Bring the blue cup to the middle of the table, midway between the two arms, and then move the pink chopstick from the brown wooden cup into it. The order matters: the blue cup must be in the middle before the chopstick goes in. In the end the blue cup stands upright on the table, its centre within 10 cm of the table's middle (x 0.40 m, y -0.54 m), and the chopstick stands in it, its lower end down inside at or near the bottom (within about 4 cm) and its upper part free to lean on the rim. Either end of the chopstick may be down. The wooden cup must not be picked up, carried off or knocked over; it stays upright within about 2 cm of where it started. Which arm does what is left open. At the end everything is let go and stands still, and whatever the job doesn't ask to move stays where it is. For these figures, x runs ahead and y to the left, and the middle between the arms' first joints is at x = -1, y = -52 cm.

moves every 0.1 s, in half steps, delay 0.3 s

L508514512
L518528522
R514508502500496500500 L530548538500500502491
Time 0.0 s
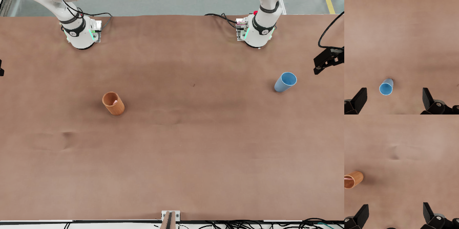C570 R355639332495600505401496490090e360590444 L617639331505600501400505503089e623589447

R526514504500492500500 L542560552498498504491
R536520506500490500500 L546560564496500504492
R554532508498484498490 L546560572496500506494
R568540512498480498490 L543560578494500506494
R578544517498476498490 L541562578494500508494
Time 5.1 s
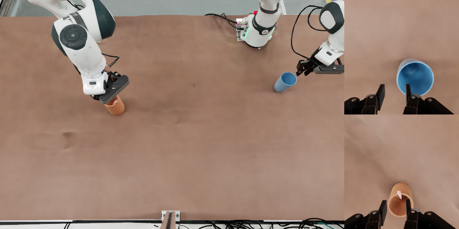C570 R433696342501600501433501425036e373593439 L655722381494600500400494498038e628588475

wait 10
L498516498
L494534496
L490562496
L486584494
L484582494
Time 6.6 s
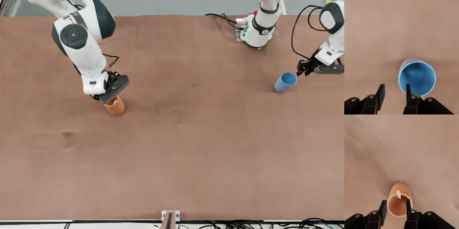C570 R433696342500600500434500425036e373593439 L655723381495600499400495498038e629588472

L480572492
L480552492
L482538490
L484516490500498504462
L486498490498498504462
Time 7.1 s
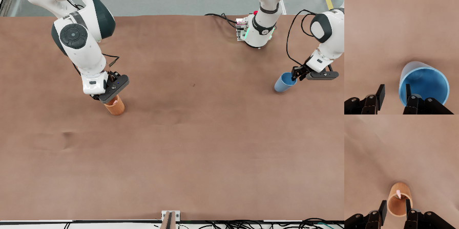C570 R433696342500600500434500425036e373593439 L655737381496600500400496499038e630588461

L486492490498496506464
L486488488498496506481
L486472490498496506494
L486454490498498504494
L486432490498498506494
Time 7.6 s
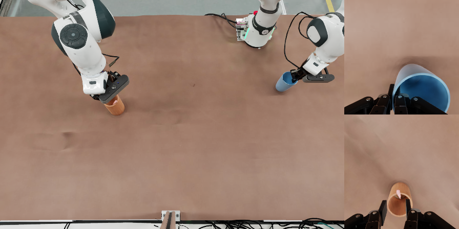C570 R433696342500600500434500425036e373593439 L655740381496600501400496499006e631588457

L486412492
L486422494
L486440496
L488460500
L490474504
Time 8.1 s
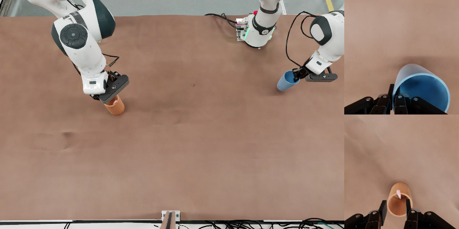C570 R433696342500600500434500425036e373593439 L655733380495600501400495499006e630588461

L490482506
L490482506
L492482504
L492484500
L494488500
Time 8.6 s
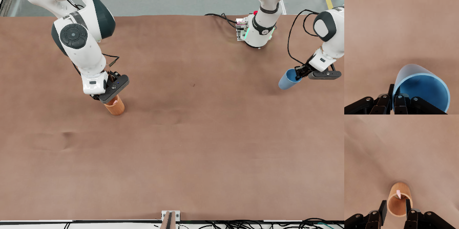C570 R433696342500600500434500425036e373593439 L654730380494600500400494500006e630588466

L496494500
hold
L496506502
L496506502
L496506500
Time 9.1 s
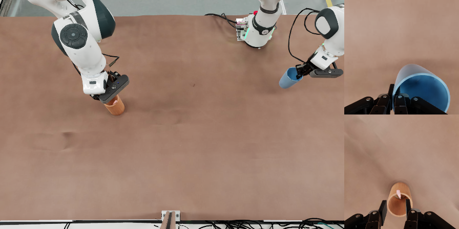C570 R433696342500600500434500425036e373593439 L654728380494600500400494498006e629588469

L498504498
L498504498
L500502496
L500502496
L500502496
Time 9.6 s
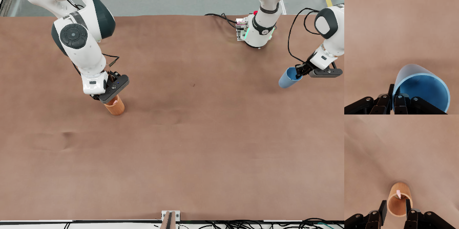C570 R433696342500600500434500425036e373593439 L653728380494600500400494499006e629588469

L502502496
L502502498
L502502498
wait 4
L482504498
L462504496
L434502492
L412500491
L406498489
L400496491
L398494491
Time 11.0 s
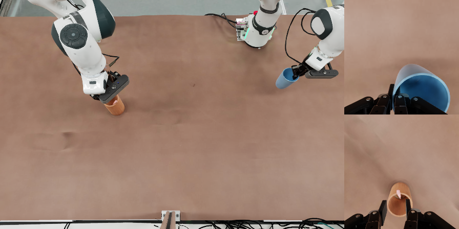C570 R433696342500600500434500425036e373593439 L646729379495600501400495499006e628588468

L396492493498496504494
L422492495498496506494
L422492495498496506494
L418492495498496506494
L406492493498498506494
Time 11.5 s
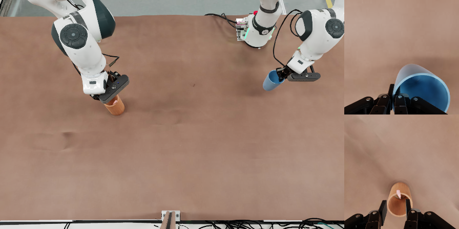C570 R433696342500600500434500425036e373593439 L629729377497600501400497500006e626588468

L422494495498498506494
L418494495498498506494
L416496493500496506494
L404496489500496506494
L422496489500498506494
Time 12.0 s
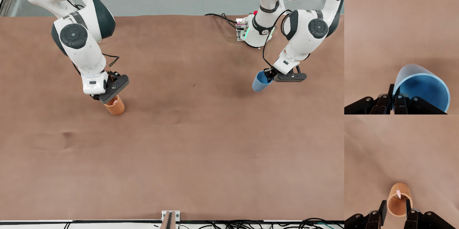C570 R433696342500600500434500425036e373593439 L615729376497600500400497500006e625588467

L418498485502498506494
L414498481502496506494
L402500479504496506494
L418502481504498506494
L414502479504498506494
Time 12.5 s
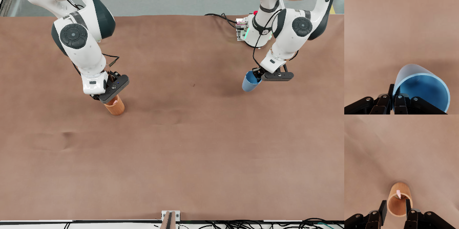C570 R433696342500600500434500425036e373593439 L600728376497600498400497499006e623588466

L410502479504496506494
L398502477504496506494
L416502481504498506494
L412502481504498506494
L408502481504496506494
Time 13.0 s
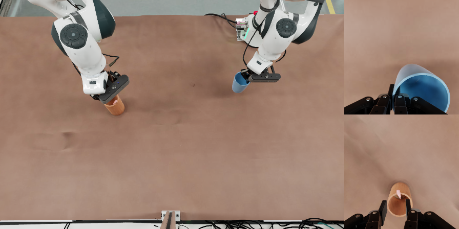C570 R433696342500600500434500425036e373593439 L587728374497600498400497499006e620588462

L398502481504496506494
L416502483504498506494
L412502483506498506494
L410502481506498506494
L400502479504498504494
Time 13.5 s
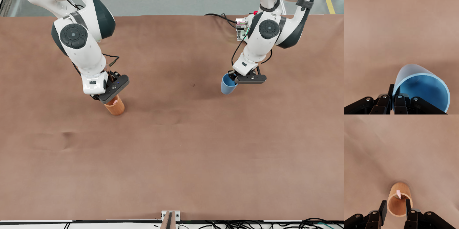C570 R433696342500600500434500425036e373593439 L572728373497600498400497499006e617588456

L420502481504498504494
L416502481
L416504479
L406502477
L424502481
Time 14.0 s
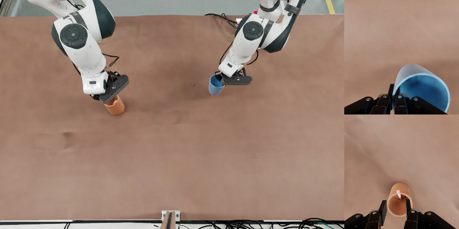C570 R433696342500600500434500425036e373593439 L558728372494600498400494499006e613590450

L420502481
L418504481506500498494
L408502479506500498494
L426502483506500498494
L422502481506500498494
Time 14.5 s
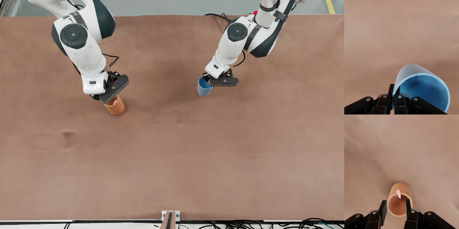C570 R433696342500600500434500425036e373593439 L542728370494600497400494498006e609592443

L420502481506500498494
L408502479
L426502481
R500512500 L422504481
R500524500 L418506479
